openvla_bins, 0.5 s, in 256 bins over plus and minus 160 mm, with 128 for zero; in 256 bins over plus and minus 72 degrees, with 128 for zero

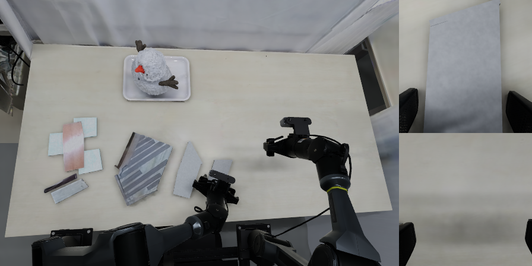R 272 41 772, -14 -1 99, 99 -1 14, 98. L 60 182 855, 7 -25 97, 92 38 3, 81. Camera 871, 13 -25 -96

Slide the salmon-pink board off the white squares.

128 128 128 128 128 128 252 77 112 86 121 126 115 213
